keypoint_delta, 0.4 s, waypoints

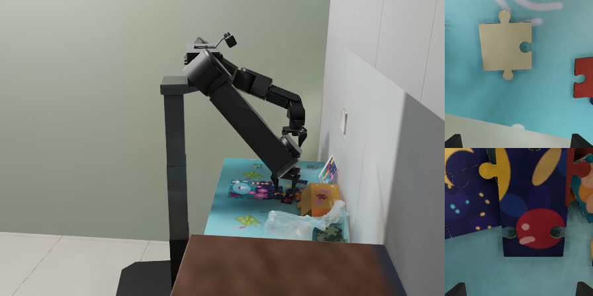R 250 752 1573, -1 100 1, 93 2 -36, 61. L 343 707 1967, -2 100 1, -98 -2 -18, 59. Base. Camera 811, 0 34 94, 100 0 0

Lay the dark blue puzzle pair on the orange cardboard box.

R504497499499501499508498497 L501491500497499500506499501 B500500500
